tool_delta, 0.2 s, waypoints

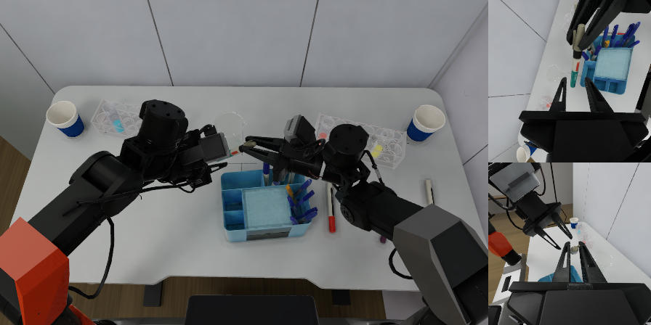R 5 584 333, -94 5 33, 34 2 94, 13. L -58 613 328, 64 61 47, 29 38 -88, 32. Camera 853, -1 89 45, 100 1 0

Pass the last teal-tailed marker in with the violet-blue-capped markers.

R525509477502492504487 L489499475508503485499
